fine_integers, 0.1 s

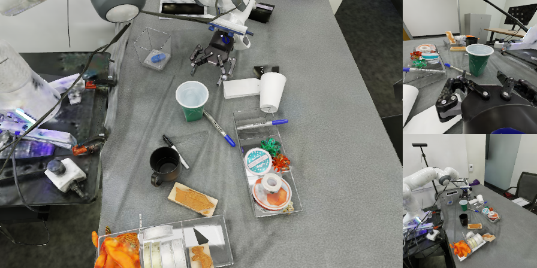R 522 56 83, -47 -82 -33, -87 50 1, 88. Camera 464 -479 752, 4 45 -89, 100 -8 1
52180,5573,8280,9915,-17076,6938,8789

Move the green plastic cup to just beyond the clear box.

51599,4634,7900,9875,-17133,6905,8773
